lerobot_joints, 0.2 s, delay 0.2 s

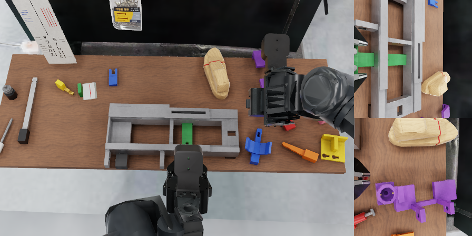R joints -63 -35 83 -70 -116 40 -44, 551 -194 141, 35 1 -94, 3 -100 0, 6. L joints -11 13 -57 -103 54 25 72, 399 -35 142, 76 2 -66, 3 -100 0, 40. Camera 144 -27 936, 42 2 -91, 5 -100 0
{"right_j1.pos": -63.5, "right_j2.pos": -35.0, "right_j3.pos": 83.1, "right_j4.pos": -70.3, "right_j5.pos": -115.7, "right_j6.pos": 39.9, "right_j7.pos": -44.4, "right_grip.pos": 5, "left_j1.pos": -10.9, "left_j2.pos": 12.7, "left_j3.pos": -56.8, "left_j4.pos": -103.0, "left_j5.pos": 54.2, "left_j6.pos": 25.4, "left_j7.pos": 71.9, "left_grip.pos": 37}

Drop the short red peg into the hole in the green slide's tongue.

{"right_j1.pos": -63.5, "right_j2.pos": -35.0, "right_j3.pos": 83.1, "right_j4.pos": -70.3, "right_j5.pos": -115.7, "right_j6.pos": 39.9, "right_j7.pos": -44.4, "right_grip.pos": 0, "left_j1.pos": -11.5, "left_j2.pos": 12.3, "left_j3.pos": -56.4, "left_j4.pos": -102.3, "left_j5.pos": 54.6, "left_j6.pos": 26.0, "left_j7.pos": 71.8, "left_grip.pos": 50}
